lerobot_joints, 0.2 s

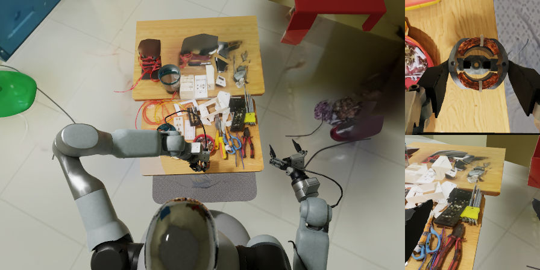R joints -96 62 72 134 39 -33 -25, 417 -341 271, 93 24 -28, 25 -97 1, 92. L joints 135 65 -77 -104 -72 24 18, 376 -33 54, -3 -41 -91, -100 10 -1, 55. Camera 74 -40 1285, 34 2 -94, 2 -100 -1
{"right_j1.pos": -96.2, "right_j2.pos": 62.3, "right_j3.pos": 72.1, "right_j4.pos": 134.2, "right_j5.pos": 38.8, "right_j6.pos": -33.5, "right_j7.pos": -24.9, "right_grip.pos": 100, "left_j1.pos": 135.4, "left_j2.pos": 64.7, "left_j3.pos": -77.4, "left_j4.pos": -104.4, "left_j5.pos": -72.3, "left_j6.pos": 23.6, "left_j7.pos": 17.7, "left_grip.pos": 60}

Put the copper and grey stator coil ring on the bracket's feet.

{"right_j1.pos": -96.2, "right_j2.pos": 62.3, "right_j3.pos": 72.1, "right_j4.pos": 134.2, "right_j5.pos": 38.8, "right_j6.pos": -33.5, "right_j7.pos": -24.9, "right_grip.pos": 100, "left_j1.pos": 136.2, "left_j2.pos": 65.0, "left_j3.pos": -77.2, "left_j4.pos": -103.9, "left_j5.pos": -72.0, "left_j6.pos": 23.3, "left_j7.pos": 17.3, "left_grip.pos": 16}
